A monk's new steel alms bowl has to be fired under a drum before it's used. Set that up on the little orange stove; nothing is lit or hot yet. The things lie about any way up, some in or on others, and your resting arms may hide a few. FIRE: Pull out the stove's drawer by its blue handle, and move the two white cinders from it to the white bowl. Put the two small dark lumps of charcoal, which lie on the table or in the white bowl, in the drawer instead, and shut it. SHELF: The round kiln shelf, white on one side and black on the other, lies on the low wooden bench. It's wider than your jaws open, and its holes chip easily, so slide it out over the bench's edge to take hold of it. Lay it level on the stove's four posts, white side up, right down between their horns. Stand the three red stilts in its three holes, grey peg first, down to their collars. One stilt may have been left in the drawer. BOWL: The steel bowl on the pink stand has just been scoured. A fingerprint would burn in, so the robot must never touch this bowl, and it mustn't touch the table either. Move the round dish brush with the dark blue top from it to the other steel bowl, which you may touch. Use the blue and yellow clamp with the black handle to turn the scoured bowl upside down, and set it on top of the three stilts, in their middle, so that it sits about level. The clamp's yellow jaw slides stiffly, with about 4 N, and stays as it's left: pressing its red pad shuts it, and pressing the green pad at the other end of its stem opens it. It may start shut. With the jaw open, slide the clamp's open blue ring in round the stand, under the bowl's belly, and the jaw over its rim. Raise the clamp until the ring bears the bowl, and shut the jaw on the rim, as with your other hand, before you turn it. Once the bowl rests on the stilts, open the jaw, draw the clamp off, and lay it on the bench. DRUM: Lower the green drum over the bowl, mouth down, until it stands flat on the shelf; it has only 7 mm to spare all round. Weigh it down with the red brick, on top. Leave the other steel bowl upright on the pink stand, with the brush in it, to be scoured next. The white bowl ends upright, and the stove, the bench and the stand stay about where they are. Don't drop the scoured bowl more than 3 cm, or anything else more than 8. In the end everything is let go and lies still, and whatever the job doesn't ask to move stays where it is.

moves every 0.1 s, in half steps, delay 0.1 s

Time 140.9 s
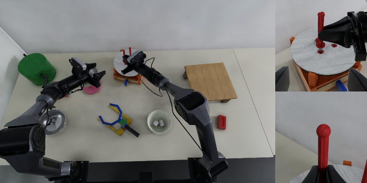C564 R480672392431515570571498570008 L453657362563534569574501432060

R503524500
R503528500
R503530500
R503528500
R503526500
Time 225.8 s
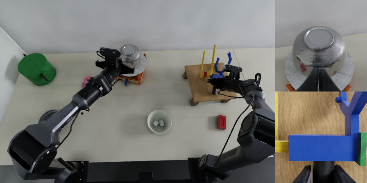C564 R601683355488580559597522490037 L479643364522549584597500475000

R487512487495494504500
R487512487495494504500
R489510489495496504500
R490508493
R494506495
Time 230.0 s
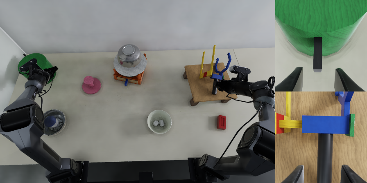C564 R602673346486581557597523491038 L371682365455576547572499570032

hold
hold
hold
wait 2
L490512510
L481526518
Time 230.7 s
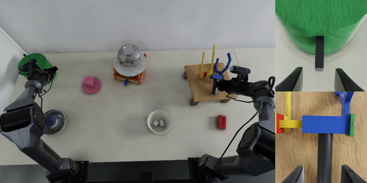C564 R602673346486581557597523491038 L371682365455576547571499570032

L475540526
L473546532
L477538533
L481528531
L486518525
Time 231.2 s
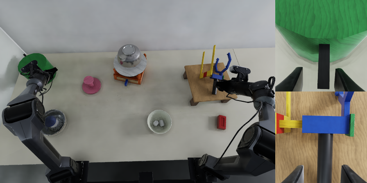C564 R602673346486581557597523491038 L365691369455577545570500571032

L489512521506502502500
L495506516
L499500512
L501498508503502502468
L501496508503502502468
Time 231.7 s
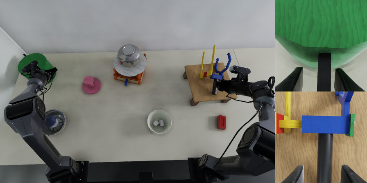C564 R602673346486581557597523491038 L364693371454576545570500571025

L503496510503502500483
L504498508503502500490
L505498506502502501490
L504498505503502500490
L502498504
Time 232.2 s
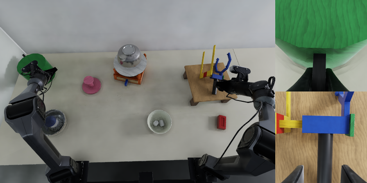C564 R602673346486581557597523491038 L363693371453576545570500572011

L500498503
L502498504
hold
hold
hold
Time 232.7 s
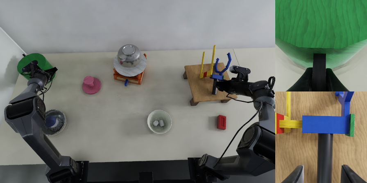C564 R602673346486581557597523491038 L364693371454576546570499571011

hold
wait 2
R475494503503496500500 L501474498
R451490505506492499500 L501448498
R414480507512484501505 L516416499500504500490
R387476509516480502505 L527386498500508503490
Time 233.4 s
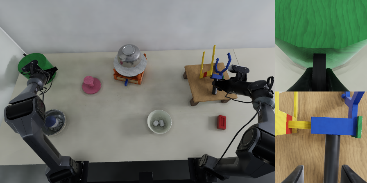C564 R598671346484580558597523495039 L365691371455577546571499570011

R375468512522476501506 L554380499502516504490
R371462514523474500500 L583388501502524504490
R368458517526470500506 L604402502502530501490
R370454518527468501500 L611410500502532501490
R371452520529466502505 L612420495499534502490
